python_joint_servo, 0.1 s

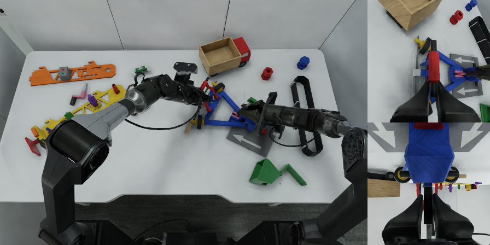R joints -8 112 -48 88 54 35, 373 -178 97, 39 77 -50, -89 45 0, 14. L joints -32 121 -88 -39 30 18, 413 -44 109, 29 -56 -78, -43 -80 42, 8. Camera 2 -3 847, 40 2 -92, 1 -100 -2
right.servo_j([-0.131, 1.959, -0.842, 1.535, 0.947, 0.618])
right.gripper.move(0.014)
left.servo_j([-0.555, 2.120, -1.529, -0.676, 0.529, 0.306])
left.gripper.move(0.008)

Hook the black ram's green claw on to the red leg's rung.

right.servo_j([-0.035, 1.913, -0.895, 1.441, 0.808, 0.837])
right.gripper.move(0.012)
left.gripper.move(0.000)
